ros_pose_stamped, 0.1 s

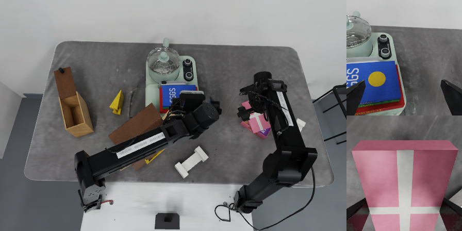R 354 -366 147, 6 -24 -97, 30 -92 24, 75. L 351 -95 282, 84 -20 -49, -14 -98 17, 86. Camera 4 11 941, 39 -3 -92, 2 -100 4
right_pose: {position: {x: 0.3537, y: -0.3656, z: 0.1470}, orientation: {x: 0.981, y: 0.152, z: 0.010, w: 0.122}}
right_gripper: {position: 0.0752}
left_pose: {position: {x: 0.3507, y: -0.0954, z: 0.2818}, orientation: {x: 0.864, y: -0.017, z: 0.491, w: 0.108}}
left_gripper: {position: 0.0859}

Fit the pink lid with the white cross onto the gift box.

right_pose: {position: {x: 0.3550, y: -0.3879, z: 0.1321}, orientation: {x: 0.944, y: 0.295, z: -0.049, w: 0.138}}
right_gripper: {position: 0.0339}
left_pose: {position: {x: 0.3616, y: -0.0918, z: 0.2833}, orientation: {x: 0.869, y: -0.014, z: 0.482, w: 0.107}}
left_gripper: {position: 0.0860}
